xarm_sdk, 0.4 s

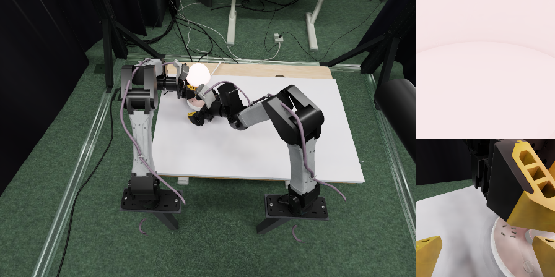R 373 115 60, 43 80 -42, 89 -46 4, 94. L 447 107 98, 3 -100 -6, -100 -4 2, 46. Camera -190 47 824, 48 2 -88, 4 -100 0
right.set_servo_cartesian([373.4, 115.4, 59.9, 174.1, -64.9, 68.1])
right.set_gripper_position(850)
left.set_servo_cartesian([446.7, 107.1, 98.2, 161.6, -86.4, -69.6])
left.set_gripper_position(415)

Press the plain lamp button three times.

right.set_servo_cartesian([373.7, 114.4, 56.8, 175.2, -64.3, 66.7])
left.set_gripper_position(410)
